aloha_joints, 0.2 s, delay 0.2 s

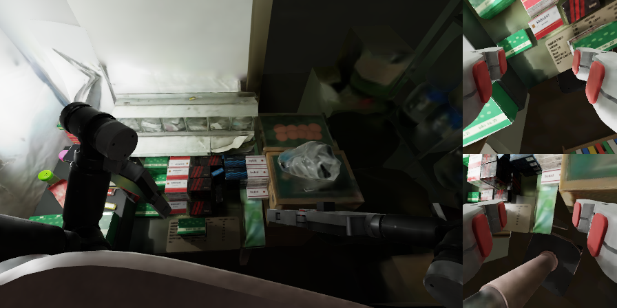R joints -96 97 -145 134 -3 -102 -147, 351 -102 209, 28 51 -82, 32 -85 -42, 106. L joints -99 -112 121 -121 21 138 -6, 300 338 177, 2 0 -100, -27 -96 -1, 106. Torso joints 210. Base. Head 12 54. Camera 79 17 878, 56 12 -82, 21 -98 0
[-1.734, -1.951, 2.119, -2.109, 0.358, 2.406, -0.105, 1.00, -1.668, 1.697, -2.522, 2.341, -0.056, -1.775, -2.559, 1.00, 0.210, 0.000, 0.000, 0.000, 0.209, 0.942]

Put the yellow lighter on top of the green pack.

[-1.817, -1.894, 1.948, -2.119, 0.328, 2.444, -0.230, 1.00, -1.668, 1.697, -2.522, 2.341, -0.056, -1.775, -2.559, 1.00, 0.210, 0.000, 0.000, 0.000, 0.208, 0.941]
